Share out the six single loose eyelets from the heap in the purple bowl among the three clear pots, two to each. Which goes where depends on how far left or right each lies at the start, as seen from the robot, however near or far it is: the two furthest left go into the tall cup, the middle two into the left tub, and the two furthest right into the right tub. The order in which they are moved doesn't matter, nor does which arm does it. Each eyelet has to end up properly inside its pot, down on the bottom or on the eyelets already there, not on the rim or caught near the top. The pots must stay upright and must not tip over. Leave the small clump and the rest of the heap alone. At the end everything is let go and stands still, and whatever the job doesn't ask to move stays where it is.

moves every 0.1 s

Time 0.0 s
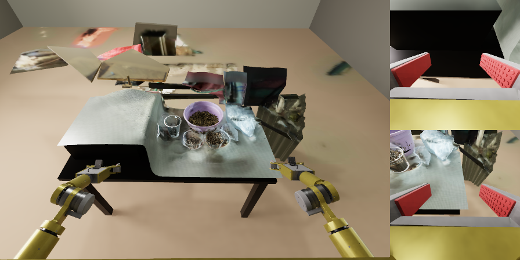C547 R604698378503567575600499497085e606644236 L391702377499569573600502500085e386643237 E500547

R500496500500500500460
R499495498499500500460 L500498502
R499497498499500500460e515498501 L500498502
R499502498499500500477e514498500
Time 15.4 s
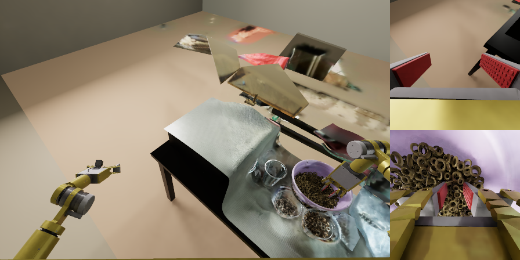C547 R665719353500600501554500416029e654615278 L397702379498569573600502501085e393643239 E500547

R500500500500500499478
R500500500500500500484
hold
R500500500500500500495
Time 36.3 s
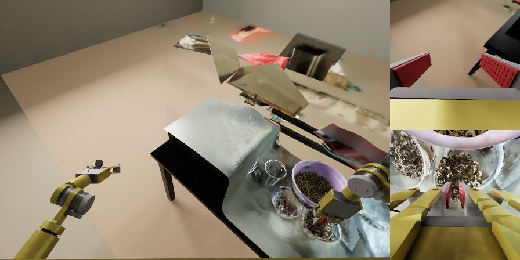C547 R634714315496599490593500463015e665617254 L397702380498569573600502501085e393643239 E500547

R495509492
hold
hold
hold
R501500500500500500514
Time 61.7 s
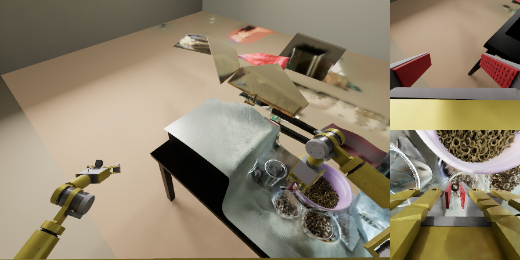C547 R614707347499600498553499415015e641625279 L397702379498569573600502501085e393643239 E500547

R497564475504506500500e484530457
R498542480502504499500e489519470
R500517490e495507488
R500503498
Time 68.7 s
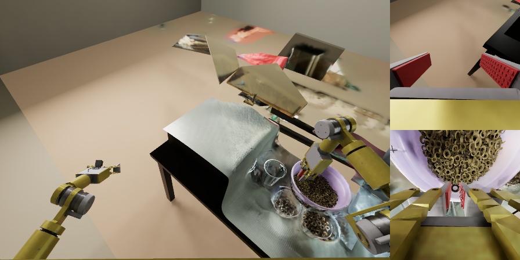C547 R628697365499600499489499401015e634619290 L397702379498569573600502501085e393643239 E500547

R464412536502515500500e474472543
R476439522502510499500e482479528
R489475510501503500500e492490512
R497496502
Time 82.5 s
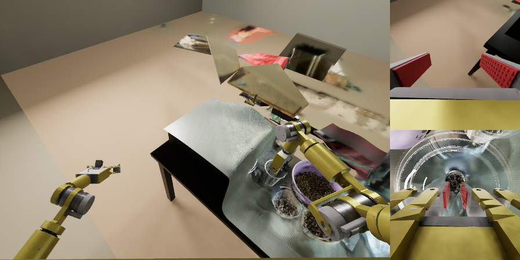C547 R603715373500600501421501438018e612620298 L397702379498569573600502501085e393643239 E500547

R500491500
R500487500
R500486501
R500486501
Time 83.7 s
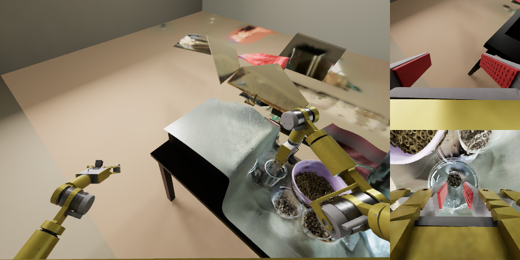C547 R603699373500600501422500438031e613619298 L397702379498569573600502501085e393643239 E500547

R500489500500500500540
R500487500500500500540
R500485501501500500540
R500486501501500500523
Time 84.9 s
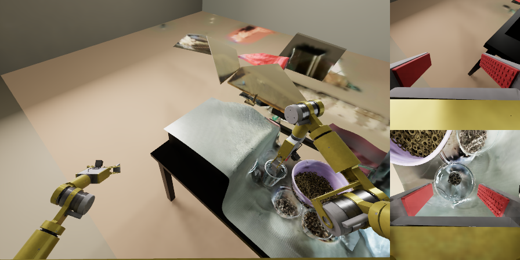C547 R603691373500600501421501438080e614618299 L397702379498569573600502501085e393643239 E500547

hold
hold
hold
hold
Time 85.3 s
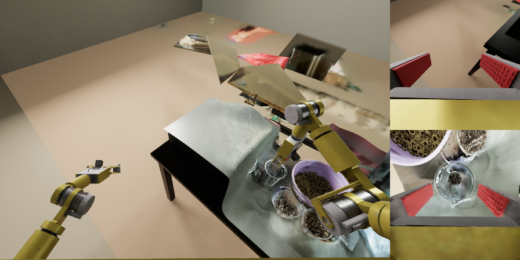C547 R603691373500600501421501438080e614618299 L397702379498569573600502501085e393643239 E500547

hold
hold
hold
hold
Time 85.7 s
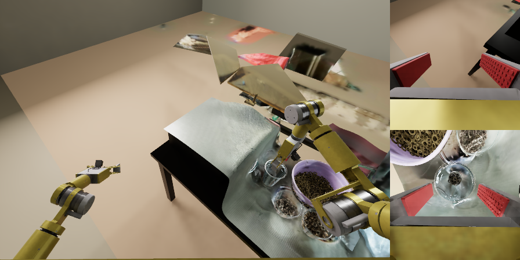C547 R603691373500600501421501438080e614618299 L397702379498569573600502501085e393643239 E500547

done
